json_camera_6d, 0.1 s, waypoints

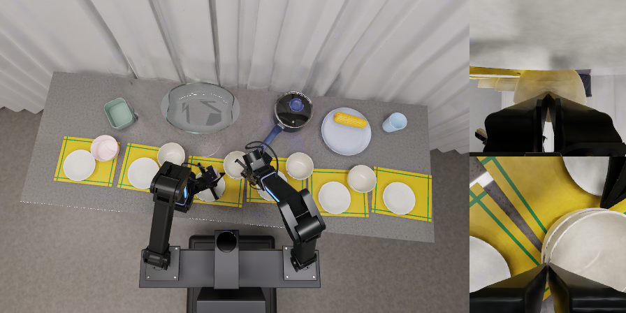R 54 75 1161, -20 6 98, -74 -66 -11, 2. L -50 77 1198, 80 -33 50, -47 -86 20, 0. Camera 1238, 1 -21 -98
{"right": {"position": [0.054, 0.075, 1.161], "rotation": [-0.638, 0.748, -0.180, -0.742, -0.660, -0.114], "gripper": 0.002}, "left": {"position": [-0.050, 0.077, 1.198], "rotation": [-0.367, 0.397, 0.842, -0.473, -0.858, 0.199], "gripper": 0.000}}

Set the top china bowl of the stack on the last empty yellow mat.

{"right": {"position": [0.059, 0.069, 1.109], "rotation": [-0.636, 0.751, -0.178, -0.743, -0.658, -0.124], "gripper": 0.000}, "left": {"position": [-0.050, 0.077, 1.197], "rotation": [-0.368, 0.400, 0.839, -0.474, -0.857, 0.200], "gripper": 0.000}}
